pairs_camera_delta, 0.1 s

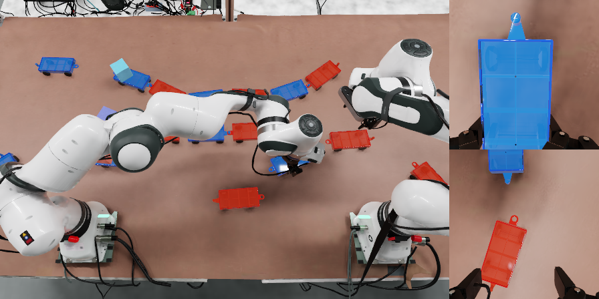R 459 -116 959, 1 35 94, -41 -86 32, 89. L 237 57 1055, 2 35 94, 41 85 -33, 72. Camera 1041, -1 -34 -94

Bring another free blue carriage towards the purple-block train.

R: grip=+1 | L: position x=-2 y=-2 z=+1 rotation rx=+0.7 ry=-0.4 rz=+0.2 grip=-40
